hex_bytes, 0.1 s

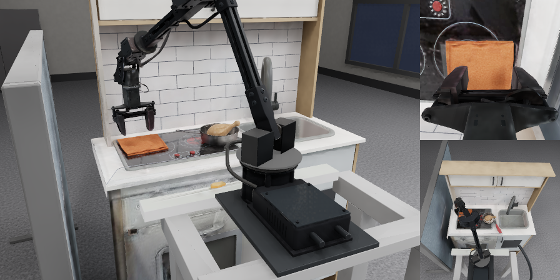R -172 270 789, 4 100 -1, -90 3 -44, 56. Camera 391, 0 36 93, 100 0 0

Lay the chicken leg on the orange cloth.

80A7997DD7F67F98C9000
